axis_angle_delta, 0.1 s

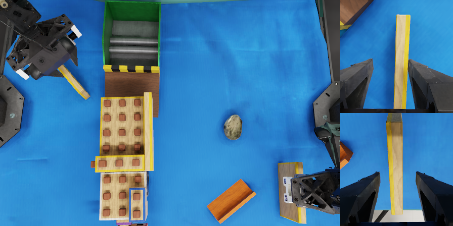R -167 -285 116, 1 -1 -100, -3 -100 0, 35. L 99 244 95, -20 -24 -95, -68 73 -3, 36. Camera -134 11 681, 21 -2 -98, 1 -100 2

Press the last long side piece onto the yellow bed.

right position: 0.0 0.0 0.0; rotation: -0.01 -0.07 -1.00 0.1; gripper: 3.4
left position: -1.2 1.0 -1.3; rotation: 0.75 0.55 -0.36 3.9; gripper: 3.6
